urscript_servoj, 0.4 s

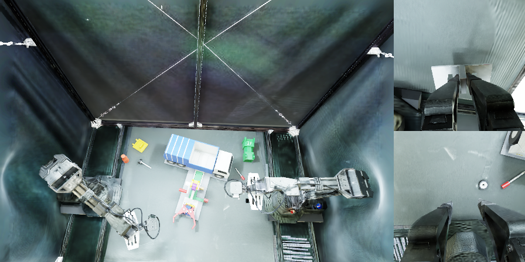R joints 0 -32 39 0 71 2, -6 -241 191, 0 17 -98, 100 0 0, 32. L joints -38 -7 40 -1 58 -53, -162 271 81, 1 3 -100, -96 -27 -2, 8. Camera -218 11 1257, 44 -2 -90, 3 -100 3
servoj([0.0059, -0.5540, 0.6866, 0.0004, 1.2452, 0.0301]) # right
rq_move(125) # right
servoj([-0.6585, -0.1163, 0.7060, -0.0201, 1.0104, -0.9303]) # left
rq_move(224) # left

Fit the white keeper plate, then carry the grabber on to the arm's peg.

rq_move(127) # right
servoj([-0.5641, -0.0658, 0.5925, -0.0060, 1.0623, -0.5220]) # left
rq_move(255) # left
